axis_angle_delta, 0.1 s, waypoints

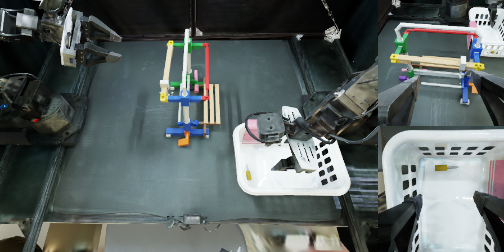R -180 -199 138, -5 36 -93, 100 4 -4, 59. L 28 179 303, 12 -93 -34, -99 -14 4, 59. Camera -399 -5 674, 50 2 -87, 1 -100 -2

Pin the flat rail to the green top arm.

right position: 0.0 -0.2 -1.1; rotation: -0.80 -0.57 -0.17 0.7; gripper: 6.0
left position: 0.1 -0.1 -0.8; rotation: 0.98 0.01 0.17 1.1; gripper: 5.9
